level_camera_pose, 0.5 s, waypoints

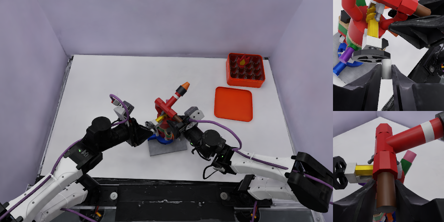R 26 748 407, -66 -1 75, 75 2 66, 23. L -63 745 356, 80 26 54, 59 -50 -63, 14. Camera 965, 0 86 51, 100 0 0
R506687352434499575575502566023 L484686339580526554559450437014

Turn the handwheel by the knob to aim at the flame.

R506687352434499575575501566000 L483685341578528556561450438000
